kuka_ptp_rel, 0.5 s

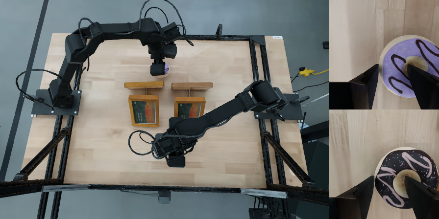R joints 27 129 105 -59 4 26, -190 -35 56, 0 14 -99, 100 -1 0, 38. L joints 26 129 106 -59 4 25, 188 30 54, 0 -14 -99, -100 0 0, 36. Camera -299 -6 884, 30 1 -95, 2 -100 -1

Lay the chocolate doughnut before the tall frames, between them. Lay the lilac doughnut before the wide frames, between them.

R: PTP_REL {A1 -1.23, A2 6.01, A3 7.42, A4 -1.36, A5 -0.17, A6 -1.25}
R: GRIP(0.0)
L: PTP_REL {A1 -0.69, A2 6.14, A3 7.58, A4 -1.83, A5 0.64, A6 -0.03}
L: GRIP(0.0)
